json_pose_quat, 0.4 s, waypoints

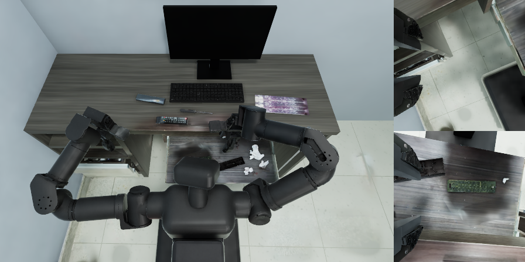R 333 -125 143, 1 25 -97, 99 13 5, 62. L 320 408 173, 0 0 -100, -91 42 0, 44. Camera -148 3 1159, 48 0 -88, 0 -100 0
{"right": {"position": [0.333, -0.125, 0.143], "rotation": [0.077, -0.651, -0.749, -0.097], "gripper": 0.062}, "left": {"position": [0.320, 0.408, 0.173], "rotation": [0.002, 0.537, -0.843, 0.000], "gripper": 0.044}}

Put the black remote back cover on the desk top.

{"right": {"position": [0.259, -0.166, 0.088], "rotation": [0.009, -0.601, -0.799, -0.015]}, "left": {"gripper": 0.045}}
